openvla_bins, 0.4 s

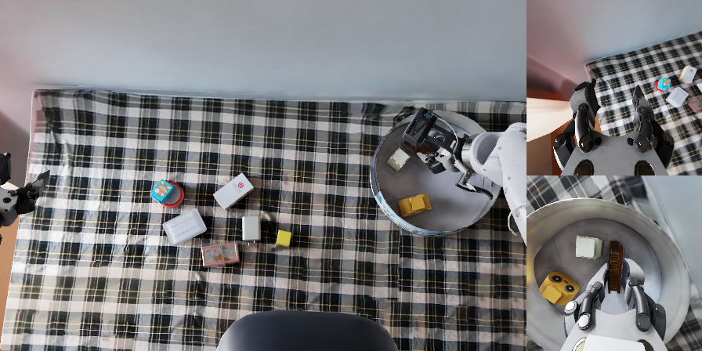R 339 -52 1265, -42 -8 91, 55 -81 18, 21. L -418 -10 1069, 28 -66 70, 94 32 -7, 60. Camera 1256, 0 -23 -97

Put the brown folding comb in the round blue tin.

128 130 133 128 128 128 73 128 128 128 128 128 128 126
